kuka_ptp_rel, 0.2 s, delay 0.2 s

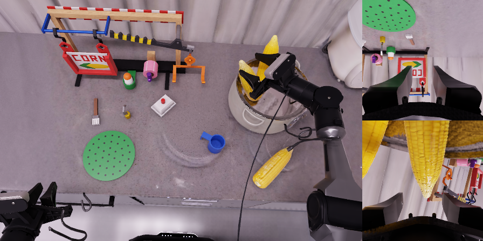R joints -7 120 -107 75 52 -100, 572 -208 214, 70 65 -29, -71 66 -23, 64. L joints 6 34 -36 -1 43 2, 207 323 174, 82 9 -57, -10 100 1, 28. Camera 139 0 772, 40 -1 -91, 3 -100 2

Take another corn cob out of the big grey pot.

R: PTP_REL {A1 0.05, A2 0.25, A3 1.29, A4 1.37, A5 -0.32, A6 -2.06}
R: GRIP(64.5)
L: GRIP(29.0)
